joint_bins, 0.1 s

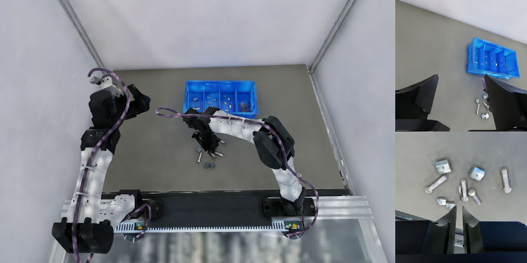R joints 51 120 94 -61 3 16, 233 -2 52, 5 4 -100, 59 -81 0, 10. L joints -2 56 59 -25 7 -23, 332 267 300, 92 -14 -37, 2 -92 39, 84. Camera -149 21 952, 47 3 -88, -1 -100 -4

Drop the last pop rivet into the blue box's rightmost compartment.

128 129 125 133 128 128 28 128 128 128 128 128 128 255
